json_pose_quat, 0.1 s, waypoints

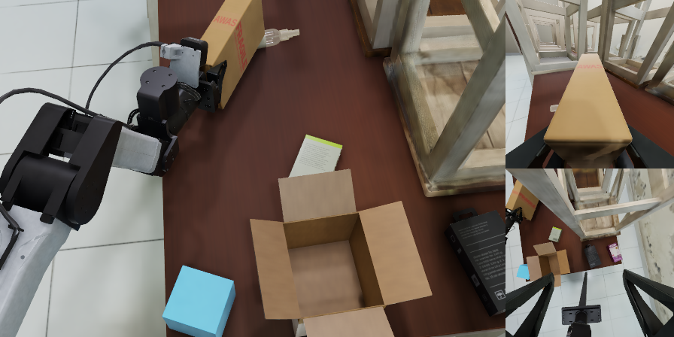R 278 -360 496, 48 0 -88, -1 -100 0, 98. L 652 95 125, 91 -39 -14, -38 -92 8, 45. Camera 0 -4 850, 51 2 -86, 1 -100 -1
{"right": {"position": [0.278, -0.360, 0.496], "rotation": [0.001, 0.969, -0.003, 0.247], "gripper": 0.098}, "left": {"position": [0.652, 0.095, 0.125], "rotation": [0.159, 0.746, -0.120, 0.635], "gripper": 0.045}}

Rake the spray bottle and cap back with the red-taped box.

{"left": {"position": [0.657, 0.109, 0.164], "rotation": [0.151, 0.738, -0.094, 0.651], "gripper": 0.000}}
